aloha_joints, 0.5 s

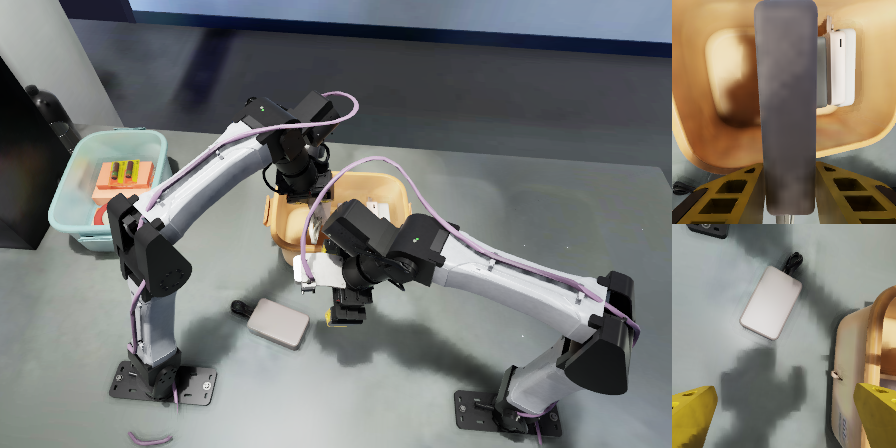R joints 66 91 85 -54 -7 -35, 142 24 203, 10 49 -87, 96 17 20, 89. L joints -39 111 119 -80 3 -42, 321 67 230, 21 -24 -95, 1 -97 25, 29. Camera -177 5 863, 57 2 -82, 8 -100 3
[-0.679, 1.932, 2.082, -1.403, 0.057, -0.730, 0.31, 1.149, 1.584, 1.478, -0.950, -0.117, -0.615, 0.94]

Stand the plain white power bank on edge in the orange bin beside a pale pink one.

[-0.683, 1.885, 1.758, -1.094, -0.053, -0.785, 0.00, 1.221, 1.711, 1.538, -1.093, -0.042, -0.299, 0.94]
